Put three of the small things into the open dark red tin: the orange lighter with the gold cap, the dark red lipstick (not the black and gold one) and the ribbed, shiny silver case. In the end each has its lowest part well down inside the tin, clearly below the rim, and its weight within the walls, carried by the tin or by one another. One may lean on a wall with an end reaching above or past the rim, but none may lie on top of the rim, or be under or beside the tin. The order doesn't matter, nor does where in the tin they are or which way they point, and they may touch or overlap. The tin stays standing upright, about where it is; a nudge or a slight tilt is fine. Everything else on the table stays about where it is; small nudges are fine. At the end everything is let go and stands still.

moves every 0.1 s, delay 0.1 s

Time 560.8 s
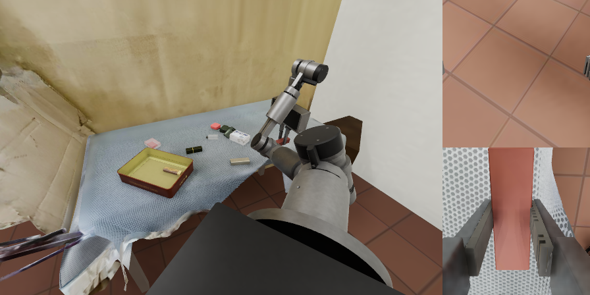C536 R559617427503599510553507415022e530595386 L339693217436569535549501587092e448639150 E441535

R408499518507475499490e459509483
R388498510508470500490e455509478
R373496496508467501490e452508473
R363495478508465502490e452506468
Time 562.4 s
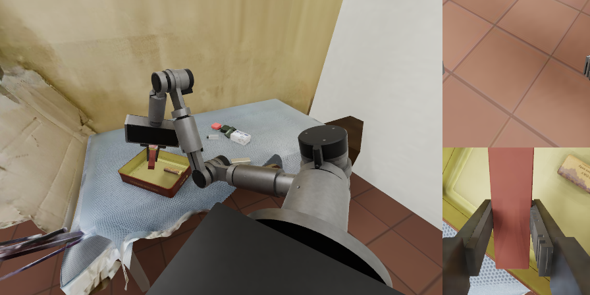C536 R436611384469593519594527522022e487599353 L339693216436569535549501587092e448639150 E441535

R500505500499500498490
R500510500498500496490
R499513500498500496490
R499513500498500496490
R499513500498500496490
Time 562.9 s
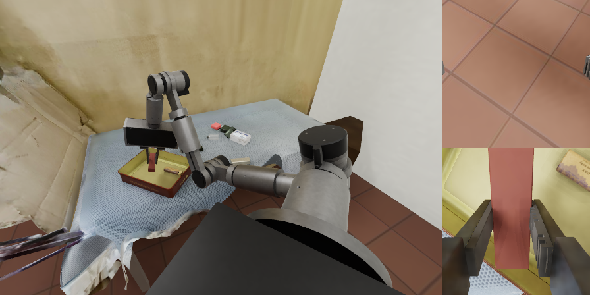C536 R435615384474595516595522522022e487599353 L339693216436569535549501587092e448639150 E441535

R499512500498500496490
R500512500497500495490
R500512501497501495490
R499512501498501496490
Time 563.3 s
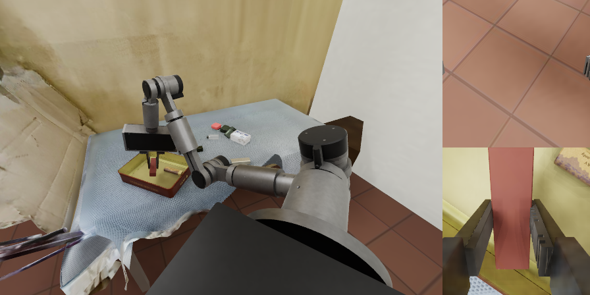C536 R435621385481597512597516520022e487599353 L339693216436569535549501587092e448639150 E441535

R499513500498500496490
R500513500497500495490
R500512500497500495490
R500512500497500495490
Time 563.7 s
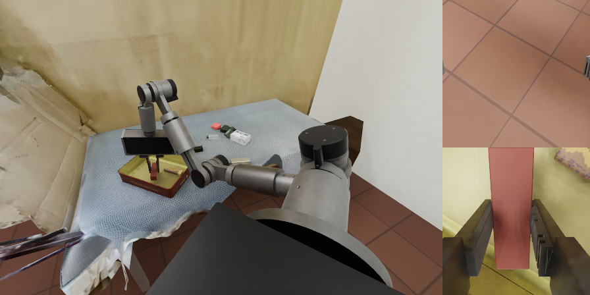C536 R435626385488599509597510520022e486598353 L339693216436569535549501587092e448639150 E441535

R500512500497500495490
R500510500497500496490e496496496
R500508500498500497490e496497496
R500504499499500498515
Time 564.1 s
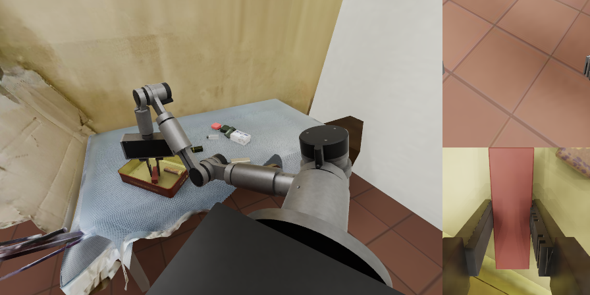C536 R435631385494600505598505519022e485597353 L339693216436569535549501587092e448639150 E441535

R500501499500500500515
R500500500500500500512
hold
hold
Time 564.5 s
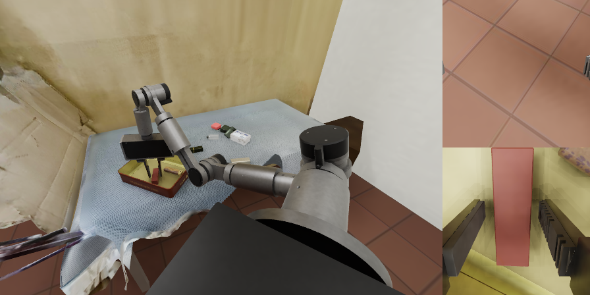C536 R435631384494600504598505519036e485597352 L339693216436569535549501587092e448639150 E441535

hold
R500495500501500502500
R500490500502500504500
R500488500503500505500
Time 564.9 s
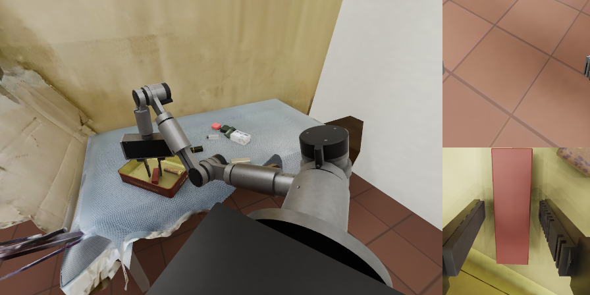C536 R435629385491599506598507519036e485597352 L339693216436569535549501587092e448639150 E441535

R500488500503500506500
R499488500504500506500
R499488500504500506500
R500488500504500506508
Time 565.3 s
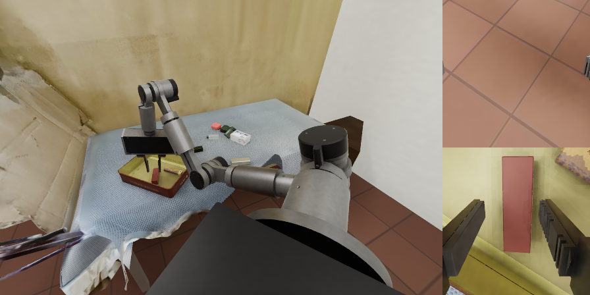C536 R435623385483598512597515520036e486599351 L339693216436569535549501587092e448639150 E441535

R500488500504500506508
R499488500504499506509
R499488500504499507506
R500488500504500507508
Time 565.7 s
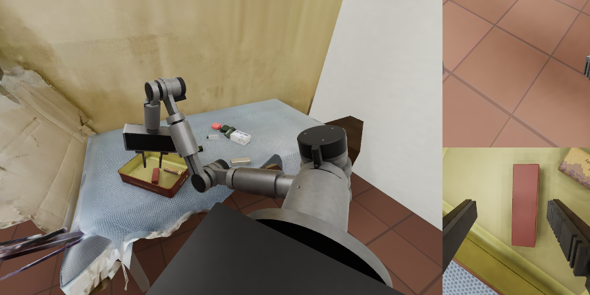C536 R435618385473595518595523522049e487601351 L339693216436569535549501587092e448639150 E441535

R500489500503500506505
R500494500502500503500
hold
hold
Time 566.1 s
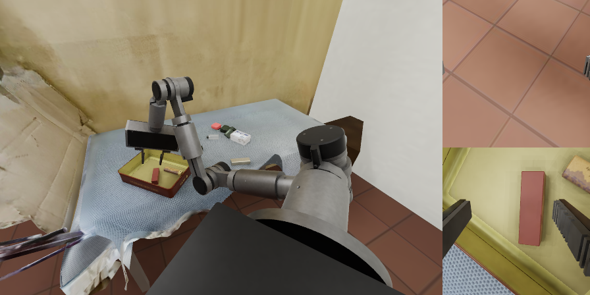C536 R435615385468593521594527522054e488603350 L339693216436569535549501587092e448639150 E441535

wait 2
R502500503500502500500e500499501
R509497513500506501500e501499503
R519494525500512501500e501497505
R529493535500518501500e502496507
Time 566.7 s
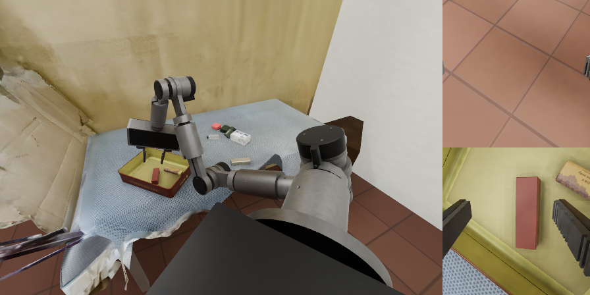C536 R438615390469592523595528514054e488602351 L339693216436569535549501587092e448639150 E441535

R540492542499523502500e504496510
R551492546498528502500e505495512
R561494545497532502500e505494514
R569496540496534502500e506494514
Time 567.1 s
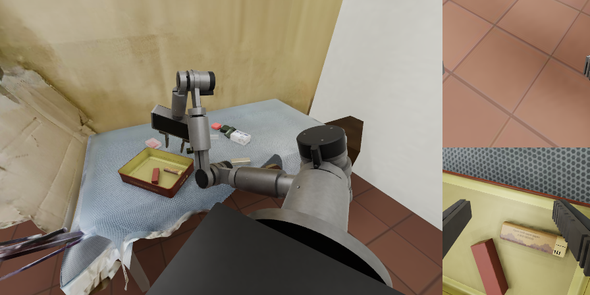C536 R455612406476592530594530481054e490601355 L339693216436569535549501587092e448639150 E441535

R576500533494535502500e507494515
R579504524492536503500e507493515
R578508513491536503500e508494515
R574510503490535502500e508494514
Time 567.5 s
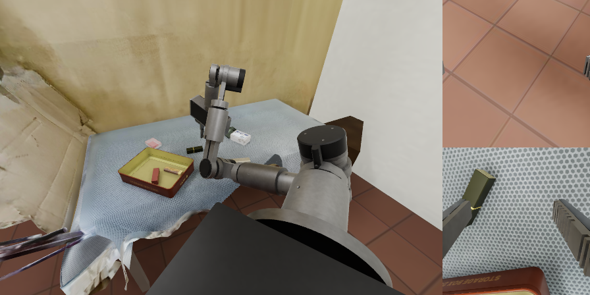C536 R491613419491595529565528430054e493598361 L339693216436569535549501587092e448639150 E441535

R568512494489532502500e508494513
R559513487490529503500e508495512
R548512484491525503500e507496510
R536510484491521502500e506496509
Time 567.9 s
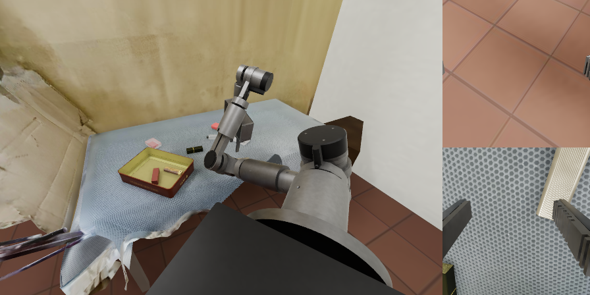C536 R514618415497598518532518407054e495596366 L339693216436569535549501587092e448639150 E441535

R525507486493515502500e504496507
R514504491496509501500e502498504
R506502497499503500500e501499502
hold
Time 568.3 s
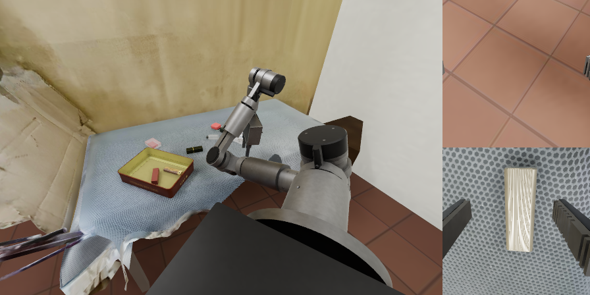C536 R524620410498599510514510401054e497595368 L339693216436569535549501587092e448639150 E441535

hold
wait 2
R497503500498500500500
R494507499496501500500
R493509498496500499500
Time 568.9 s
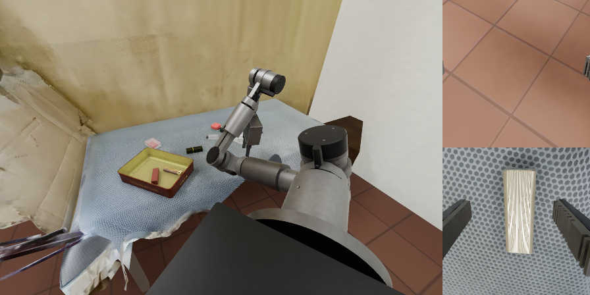C536 R523622410498600508512508401054e497595368 L339693216436569535549501587092e448639150 E441535

R493510498496500499500e504508498
R493510499496500499500e506509499
R493510499496500499500
R495511499
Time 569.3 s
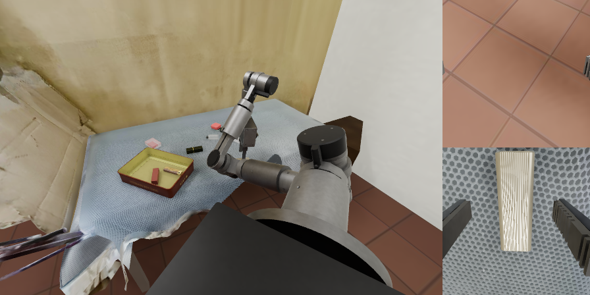C536 R520626410500600502512502401054e497597367 L339693216436569535549501587092e448639150 E441535

R496511499498500500500
R497512499
R498512500
R499511500e506511497
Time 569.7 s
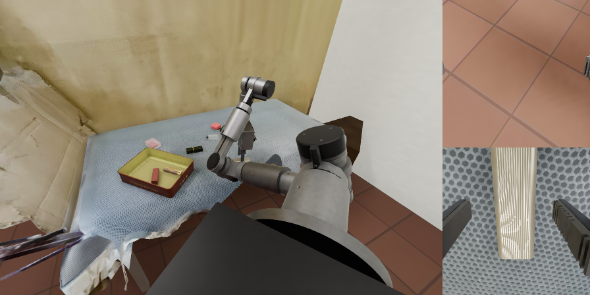C536 R519630410500600500512501401054e497599365 L339693216436569535549501587092e448639150 E441535

R500509499e508511498
R500505499499499499460
R500502500500500499460
R500500500500500500460
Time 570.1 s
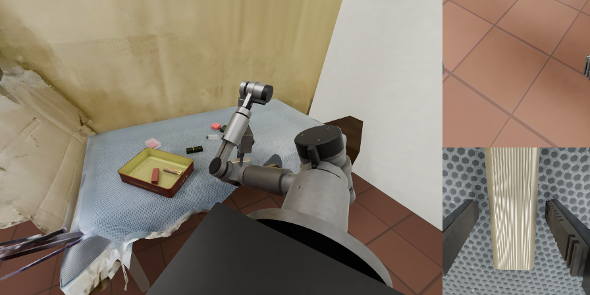C536 R518633409500600500513500401038e499602364 L339693216436569535549501587092e448639150 E441535

R500500500500500500470
R500500500500500500474
R500500500500500500474
R500500500500500500474
R500495500
R500489500
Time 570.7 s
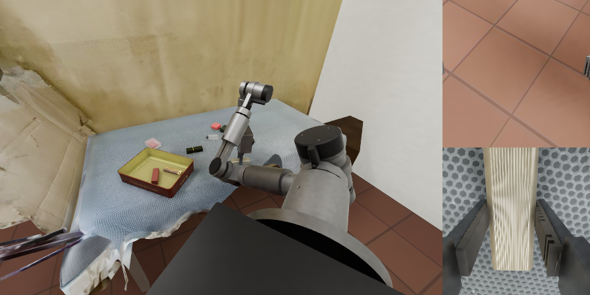C536 R518633409500600500513500401028e499602364 L339693216436569535549501587092e448639150 E441535

R500487501503500501490
R500487501505500502490
R500487501507500502490
R500487501509500503490
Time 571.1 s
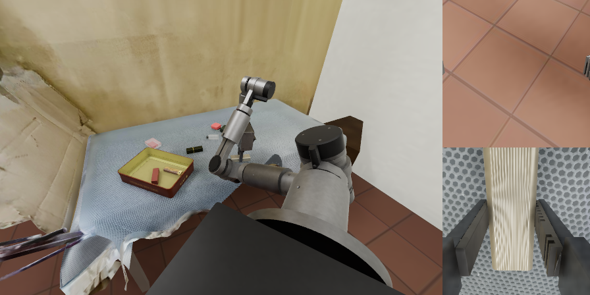C536 R518628409499600505513505401028e498601365 L339693216436569535549501587092e448639150 E441535

R500487501510500503490
R500487501511500503490
R499487501511500504490
R499487500511500504490
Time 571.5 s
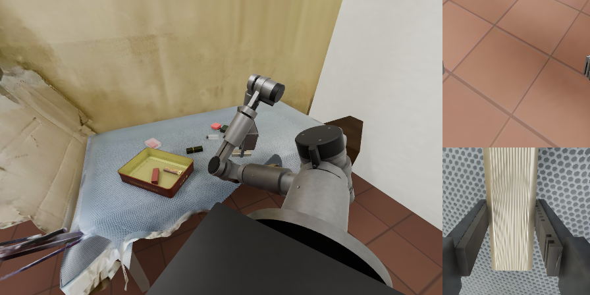C536 R519621410493597522512523403028e498601364 L339693216436569535549501587092e448639150 E441535

R499489500509500503490
R499490501508500502490
R500495500504500501490
hold
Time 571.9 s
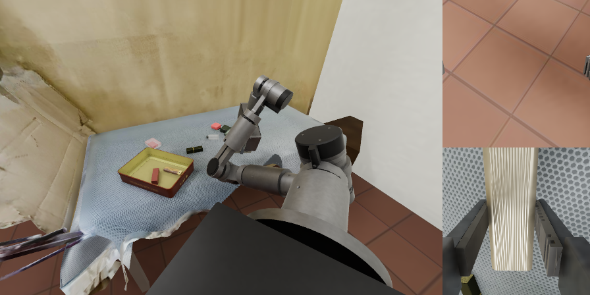C536 R519617411490594532511533406028e497601363 L339693216436569535549501587092e448639150 E441535

hold
hold
R494499503501497499490e498500498
R478496510503490497490e494500494
R454492517506481495490e490501488
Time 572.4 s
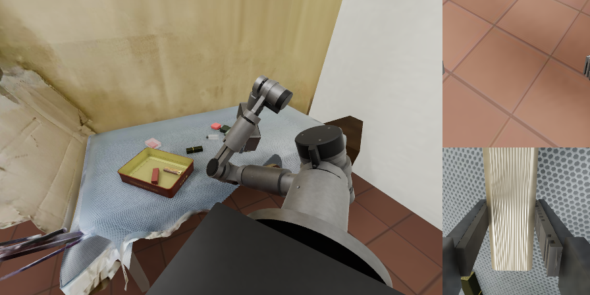C536 R516617412490594533515535407028e496602362 L339693217436569535549501587092e448639150 E441535

R429490518508473494490e486501483
R406490511509468495490e483500479
R388491497508464497490e482499476
R378495479507463498490e483499475
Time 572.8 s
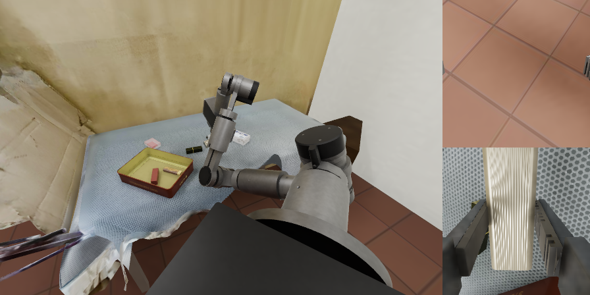C536 R483613417482591539552542426028e491602354 L339693216436569535549501587092e448639150 E441535

R379500461505464500490e484499474
R389505446502467501490e486499475
R409508441500473501490e489499478
R434508447499479501490e492499483
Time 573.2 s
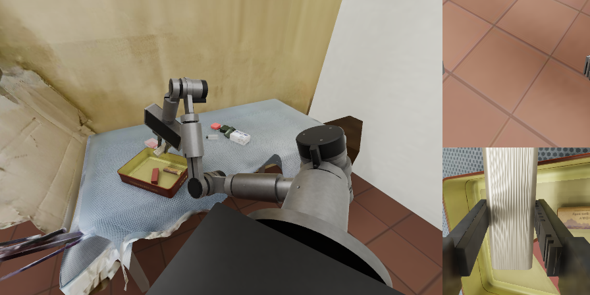C536 R431614397463588529582545466028e484602344 L339693216436569535549501587092e448639150 E441535

R463505466499488501490e496500490
R486502487499496501490e498500496
R497500498
hold
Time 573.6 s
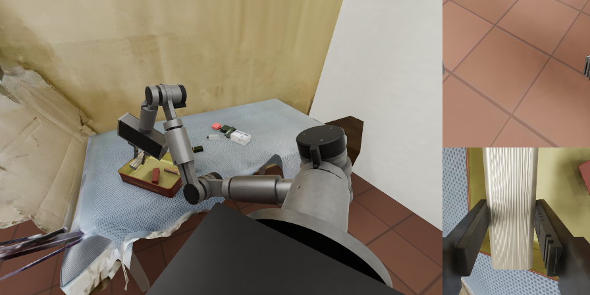C536 R422616389459588523585546474028e483601340 L339693216436569535549501587092e448639150 E441535

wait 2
R499504500499500498490
R498508500498500495490
R498511501497500494490
R498512502497500494490
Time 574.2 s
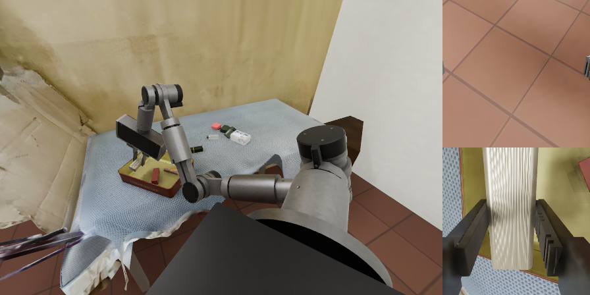C536 R421618388464591520588541474028e482599341 L339693216436569535549501587092e448639150 E441535

R498512501497500493490
R498512502496500493490
R499512502496500494490
R499512502497500494490
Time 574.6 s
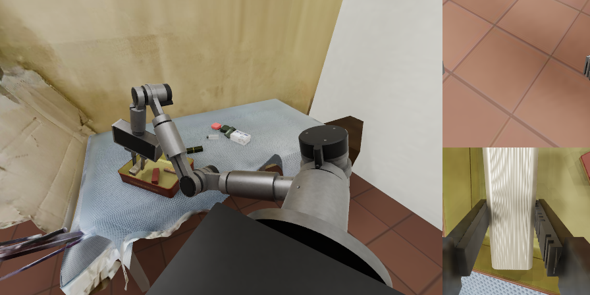C536 R420623388472595516591531473028e480596343 L339693216436569535549501587092e448639150 E441535

R500512501497500494490
R500512501497500495490
R500511501498501496490
R500508501498501497490
